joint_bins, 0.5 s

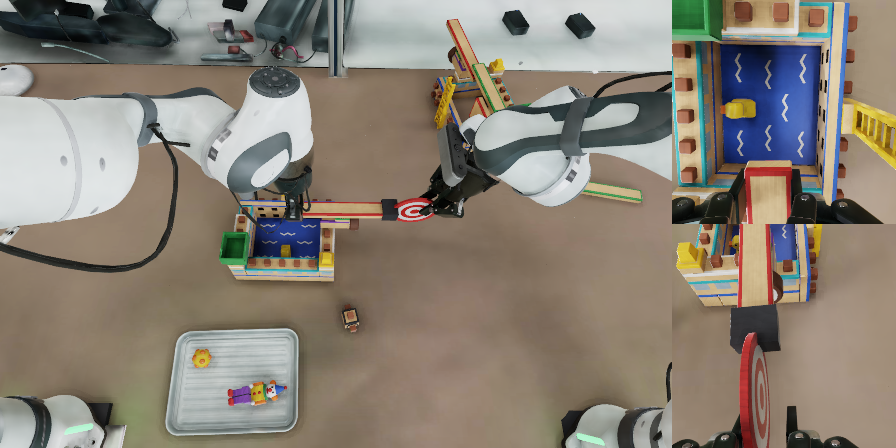R joints -10 14 40 -135 45 152 -100, 452 -189 138, -2 52 -85, 100 0 -2, 28. L joints -59 24 13 -111 -8 134 -132, 432 81 143, 0 -2 -100, 100 2 0, 32. Camera 11 -1 904, 45 0 -89, 2 -100 1

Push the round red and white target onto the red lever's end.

129 129 128 129 127 128 131 84 129 128 128 128 128 128 128 0
